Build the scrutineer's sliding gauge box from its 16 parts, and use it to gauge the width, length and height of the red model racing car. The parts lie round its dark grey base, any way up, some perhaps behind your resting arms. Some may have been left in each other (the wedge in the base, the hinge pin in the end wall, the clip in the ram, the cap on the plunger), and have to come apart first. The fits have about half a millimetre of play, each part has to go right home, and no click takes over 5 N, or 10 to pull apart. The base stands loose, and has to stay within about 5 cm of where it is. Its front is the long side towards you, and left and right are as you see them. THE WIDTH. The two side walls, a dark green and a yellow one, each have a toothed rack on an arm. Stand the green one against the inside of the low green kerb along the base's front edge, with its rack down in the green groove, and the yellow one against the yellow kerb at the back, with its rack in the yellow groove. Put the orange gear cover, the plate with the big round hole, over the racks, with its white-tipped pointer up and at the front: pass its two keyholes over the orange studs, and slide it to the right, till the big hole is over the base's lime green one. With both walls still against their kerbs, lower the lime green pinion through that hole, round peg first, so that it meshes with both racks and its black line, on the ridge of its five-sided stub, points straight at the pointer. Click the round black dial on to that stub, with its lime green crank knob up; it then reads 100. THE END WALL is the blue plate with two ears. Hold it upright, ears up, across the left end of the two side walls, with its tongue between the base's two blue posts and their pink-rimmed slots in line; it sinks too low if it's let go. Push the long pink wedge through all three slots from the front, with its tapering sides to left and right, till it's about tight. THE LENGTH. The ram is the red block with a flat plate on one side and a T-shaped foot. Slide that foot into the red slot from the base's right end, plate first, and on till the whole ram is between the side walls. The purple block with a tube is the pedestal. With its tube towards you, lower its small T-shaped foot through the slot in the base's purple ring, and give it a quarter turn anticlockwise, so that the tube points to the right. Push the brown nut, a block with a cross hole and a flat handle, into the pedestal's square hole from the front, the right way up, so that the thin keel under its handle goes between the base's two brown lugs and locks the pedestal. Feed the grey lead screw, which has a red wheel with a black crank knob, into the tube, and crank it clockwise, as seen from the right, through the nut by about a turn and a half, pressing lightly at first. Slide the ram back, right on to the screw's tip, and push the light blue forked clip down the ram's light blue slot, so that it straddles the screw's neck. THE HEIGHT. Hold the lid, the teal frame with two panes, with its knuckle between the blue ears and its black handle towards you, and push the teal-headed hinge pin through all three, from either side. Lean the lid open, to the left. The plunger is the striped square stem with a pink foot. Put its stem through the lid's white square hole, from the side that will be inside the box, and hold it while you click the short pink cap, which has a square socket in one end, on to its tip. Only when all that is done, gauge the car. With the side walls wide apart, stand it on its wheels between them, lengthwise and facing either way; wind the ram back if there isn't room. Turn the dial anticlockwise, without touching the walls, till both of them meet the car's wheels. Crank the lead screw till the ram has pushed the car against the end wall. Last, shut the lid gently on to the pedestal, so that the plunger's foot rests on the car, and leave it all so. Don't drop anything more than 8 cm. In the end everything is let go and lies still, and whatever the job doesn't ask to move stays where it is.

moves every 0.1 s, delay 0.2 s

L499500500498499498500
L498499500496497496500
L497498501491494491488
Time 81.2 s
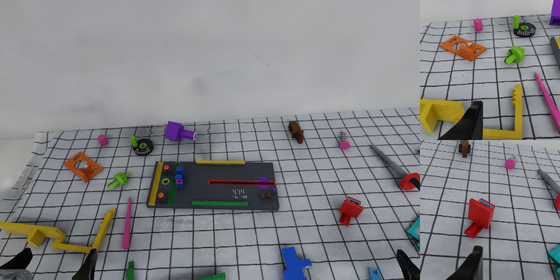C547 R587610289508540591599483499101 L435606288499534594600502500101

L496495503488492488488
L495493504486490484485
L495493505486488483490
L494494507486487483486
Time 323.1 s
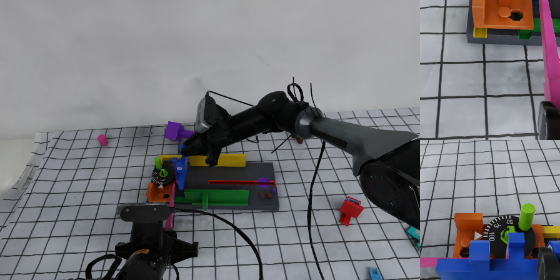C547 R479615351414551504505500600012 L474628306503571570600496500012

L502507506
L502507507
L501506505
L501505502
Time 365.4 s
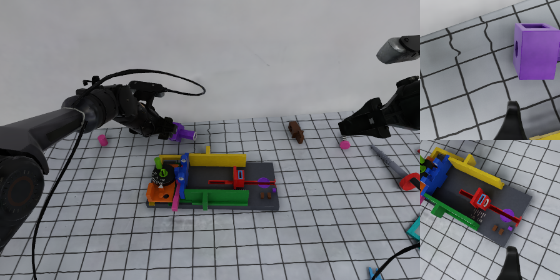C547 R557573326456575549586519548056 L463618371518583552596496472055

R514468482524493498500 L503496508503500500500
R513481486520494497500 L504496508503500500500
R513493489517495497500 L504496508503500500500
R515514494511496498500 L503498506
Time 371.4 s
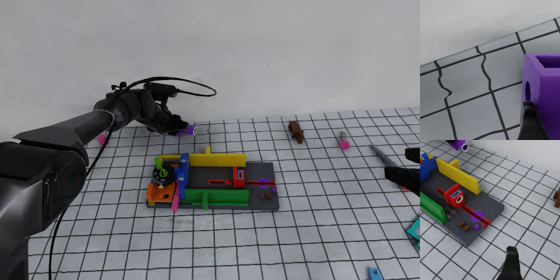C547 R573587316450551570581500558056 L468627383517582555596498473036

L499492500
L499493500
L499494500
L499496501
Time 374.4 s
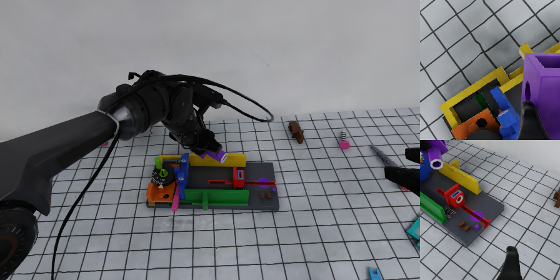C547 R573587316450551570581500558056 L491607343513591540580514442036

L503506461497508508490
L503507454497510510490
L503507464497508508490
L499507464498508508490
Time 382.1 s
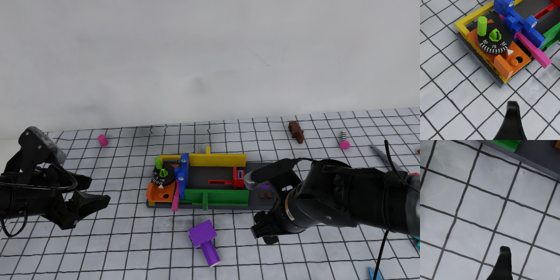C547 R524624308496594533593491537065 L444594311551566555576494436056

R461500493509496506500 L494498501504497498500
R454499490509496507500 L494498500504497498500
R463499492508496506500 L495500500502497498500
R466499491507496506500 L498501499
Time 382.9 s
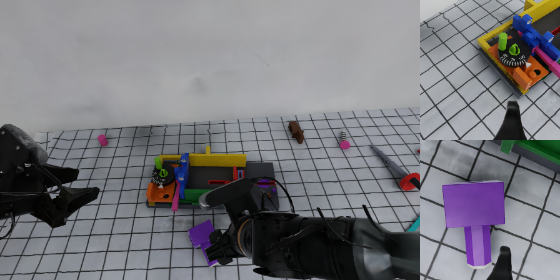C547 R506624303487589545592494539065 L442592312550562561578499438056

R480499493503496504500 L500503499
R483499494503496504500
R484500495502496504500
R485500494502496503500
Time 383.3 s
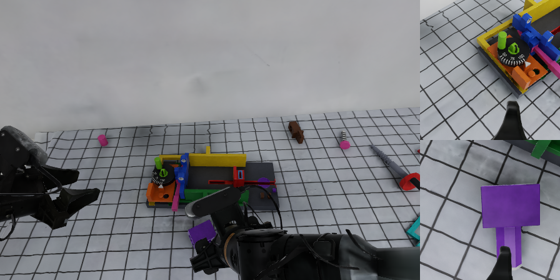C547 R501624300483587547592496540065 L442593312550562561579498438056

R485500494502496503500
R485499494502496503500
R486499495502496503500
R488499496502497503500
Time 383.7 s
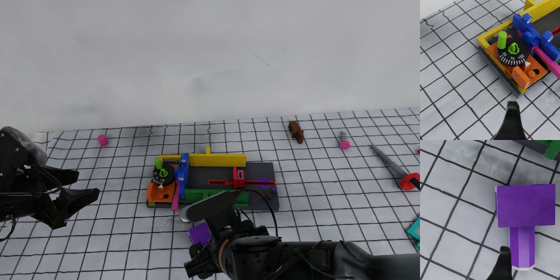C547 R498624299481586548591498541065 L442593312550562561579497439056

R491500497502497502500
R492500498502497501500
R493500498501497501500
R493500499501497501500
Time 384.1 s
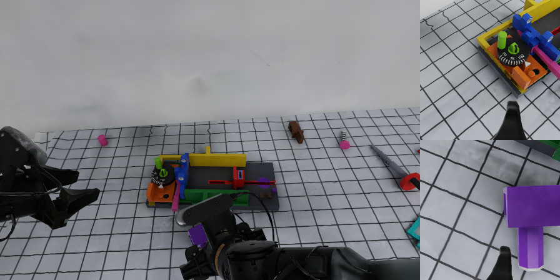C547 R497624298480585548591498541065 L442593312550562561579497439056

R494500499501497501500
R495500499501497501500
R496500499
hold
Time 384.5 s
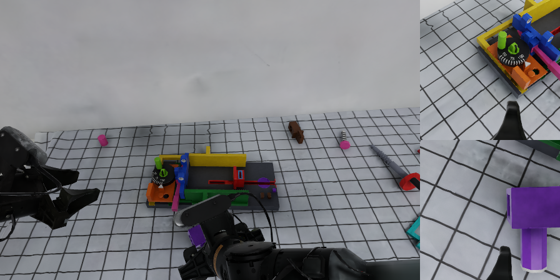C547 R496624298478585548590499543065 L442593312550562561579497439056

hold
hold
hold
R500504502
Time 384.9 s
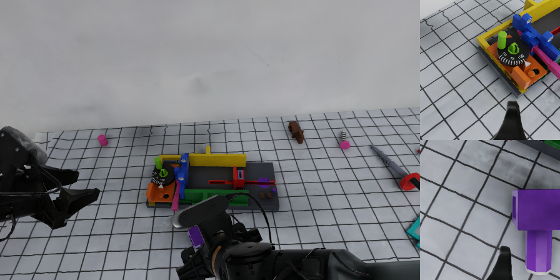C547 R495624298477584548590499544065 L442593312550562561579497439056

R500507505
R497516511
R495522515
R494527520500500500500
R492526521
R492521519
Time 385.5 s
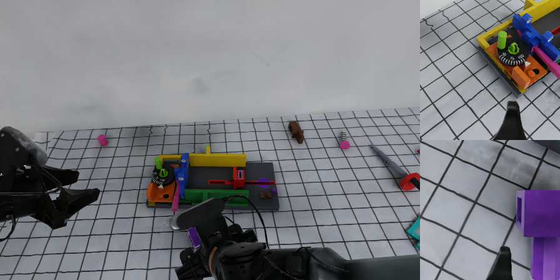C547 R493632301477585548589498545065 L442593312550562561579497439056

R494517516
R496511512
R498506509
R499501507
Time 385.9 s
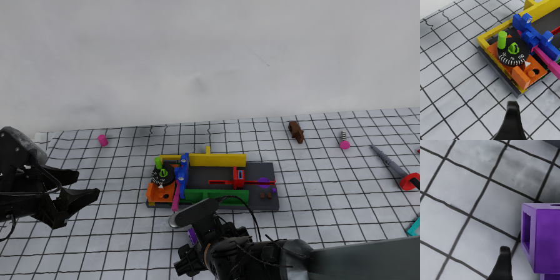C547 R491638305477585548589499546065 L442593312550562561579497439056

R500499505
R500498505
R500498504
R501499504500500500460
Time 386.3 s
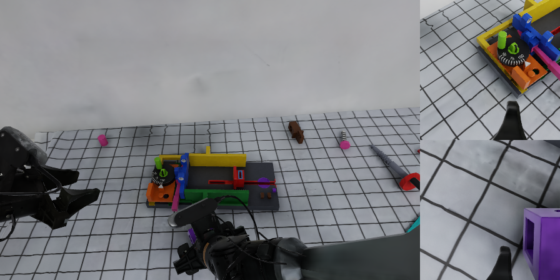C547 R491639306477585548589499546065 L442593312550562561579497439056

R501499503500500500460
R501500502500500500460
R500500501500500500460
R500500500500500500460
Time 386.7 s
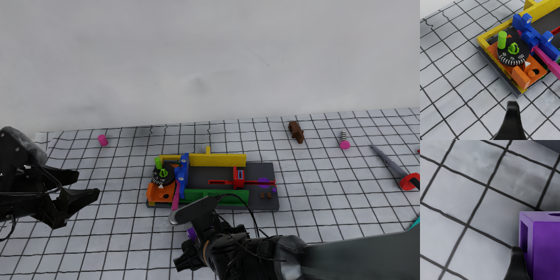C547 R491638307476585548589499545050 L442593312550562561579497439056

R500500500500500500460
R500494500
R501489500
R501480499
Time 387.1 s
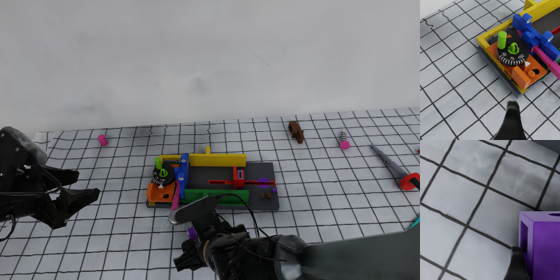C547 R491638306476585547589499546050 L442593312550562561579497439056

R500471499
R500475500
R501484500
R502493499
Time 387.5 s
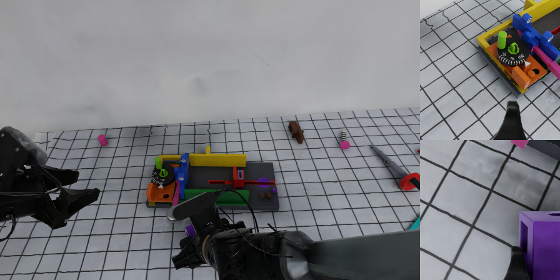C547 R490633306475585547589500546050 L442593312550562561579497439056

R502495499
R501495499
R501496500
R501497500
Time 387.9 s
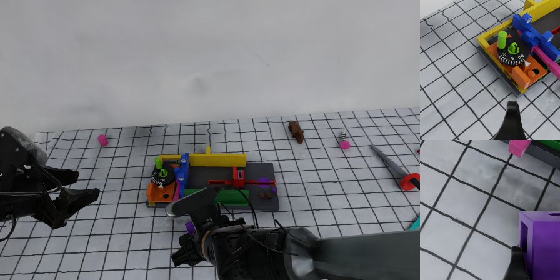C547 R491632307476585547589500545050 L442593312550562561579497439056

hold
hold
hold
hold
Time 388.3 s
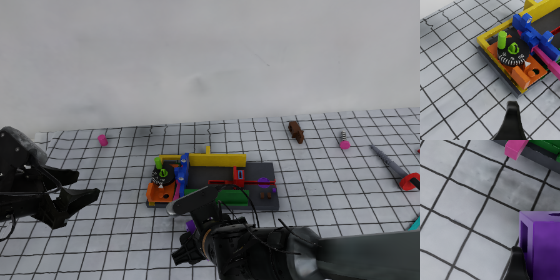C547 R491631307476585548589500545050 L442593312550562561579497439056

hold
R502492504500501501490
R504484509501503502490
R510466517502506505490
R516452525503509508490
R524448529503511508490
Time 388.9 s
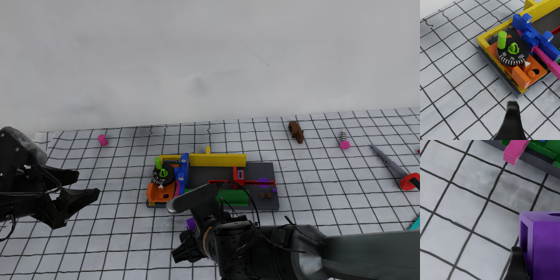C547 R492624309475583549591502542050 L442593312550562561579497439056

R527450530502512507490
R531468531499512503490
R532483531497512500490
R525495523496509498490
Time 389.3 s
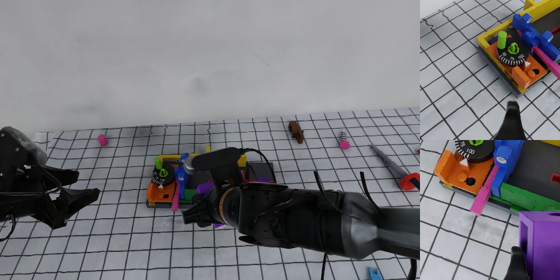C547 R499610318476580554595508531050 L442593312550562561579497439056

R524505522494509496490
R525513523492510495490
R526518524491510494490
R529524523489510494490
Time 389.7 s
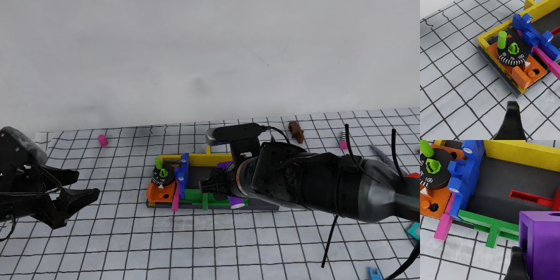C547 R509610327486585551598506518050 L442593312550562561579497439056

R531526522487510494490
R529525521487509495490
R528525518487509496490
R526523515487508497490
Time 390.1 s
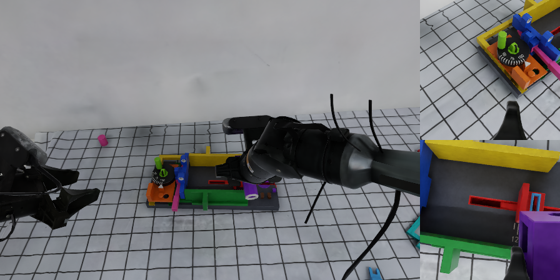C547 R519616334496591540600502506050 L442593312550562561579497439056

R523521513488507497490
R519518510491505498490
R513518507493503499490
R509517505495502499490
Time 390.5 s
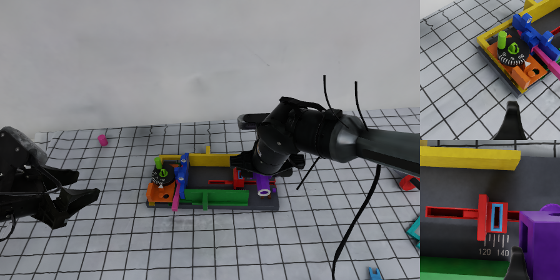C547 R525621337501595530600499499050 L442593312550562561579497439056

R506516504496502499490
R505515503497502500490
R505514503
R504511503
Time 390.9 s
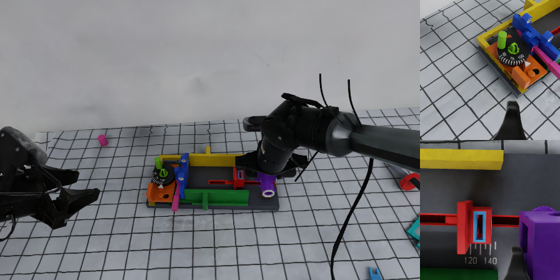C547 R528625338502597526600499497050 L442593312550562561579497439056

R502512503
R501514502
R500515502
R501512502
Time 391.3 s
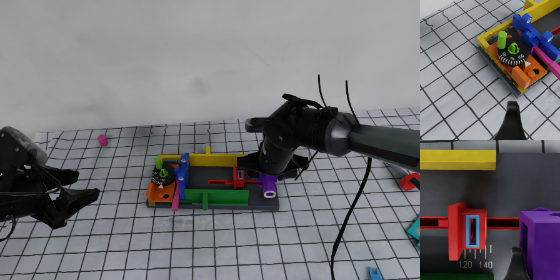C547 R528627338502597525600499497050 L442593312550562561579497439056

R501509502
R501507502
R501507502
R501507502
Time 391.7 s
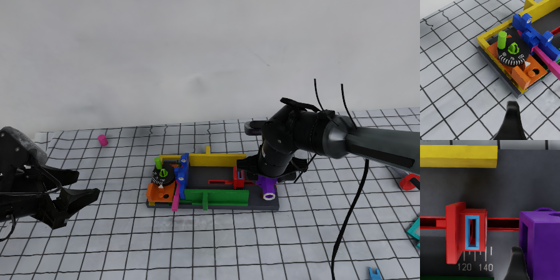C547 R528628338502597525600499497050 L442593312550562561579497439056

R501507502
R501506502
R501503502
hold
hold
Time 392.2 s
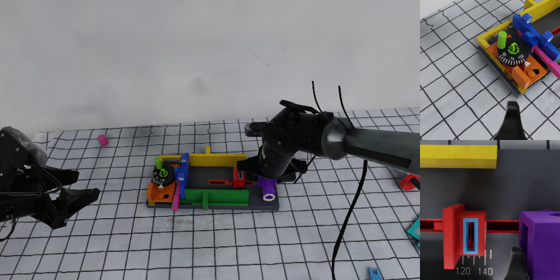C547 R528630339502597525600499497050 L442593312550562561579497439056

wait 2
R500501500
R500503500499500500490
R500505500
R500507500
R499506500
R499506500
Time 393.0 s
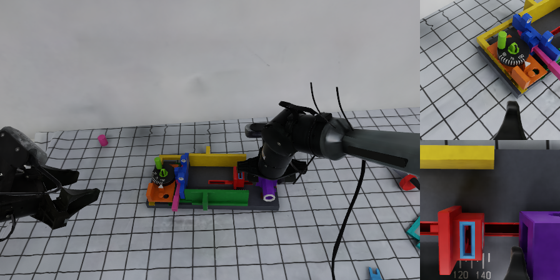C547 R529631339502597524600499497050 L442593312550562561579497439056

R500505500
R500504500
R500503499
R500503499
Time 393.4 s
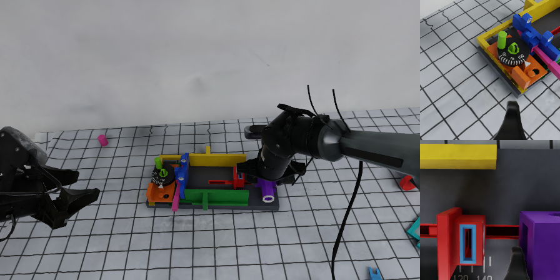C547 R528632339502597524600499497050 L442593312550562561579497439056

R500503500
R500503500
R500503500
R500502500
R500502500
R500502500
R500502500
hold
R500496500
R500496499
R500496499
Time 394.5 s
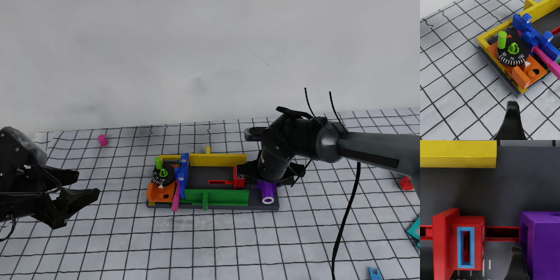C547 R529634339502597524600499497050 L442593312550562561579497439056

R500497500
R500497500
R500497499
R500497499
R500498499
hold
R500502500
R500503499
R500504499
R500504499
R499504500
R499504500
